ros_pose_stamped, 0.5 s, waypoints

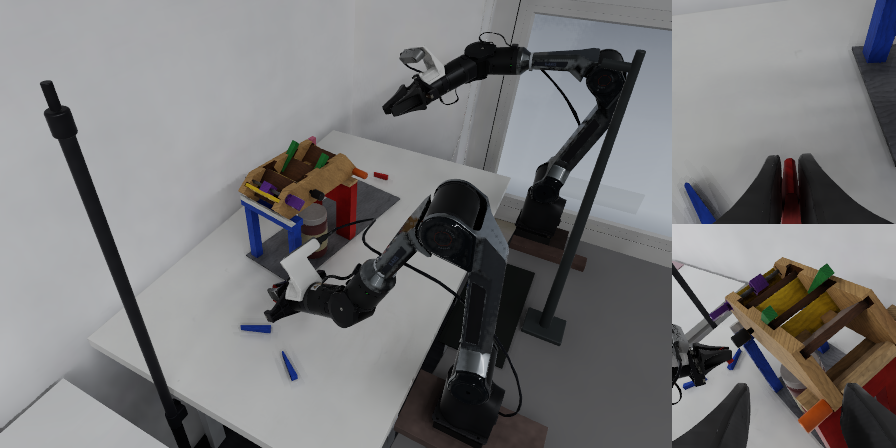R 337 -110 320, 56 75 -34, 67 -66 -35, 41. L 395 281 77, 85 -18 -49, -20 -98 1, 7. Camera -27 787 775, 38 -68 -63, -87 -49 0
right_pose: {position: {x: 0.3368, y: -0.1101, z: 0.3197}, orientation: {x: -0.789, y: -0.221, z: -0.455, w: 0.349}}
right_gripper: {position: 0.0413}
left_pose: {position: {x: 0.3946, y: 0.2808, z: 0.0774}, orientation: {x: 0.859, y: -0.085, z: 0.503, w: 0.053}}
left_gripper: {position: 0.0068}

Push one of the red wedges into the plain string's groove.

right_pose: {position: {x: 0.3417, y: -0.0635, z: 0.3367}, orientation: {x: -0.823, y: -0.006, z: -0.321, w: 0.468}}
right_gripper: {position: 0.0329}
left_pose: {position: {x: 0.4486, y: 0.2888, z: 0.2219}, orientation: {x: 0.814, y: 0.182, z: 0.536, w: 0.128}}
left_gripper: {position: 0.0000}
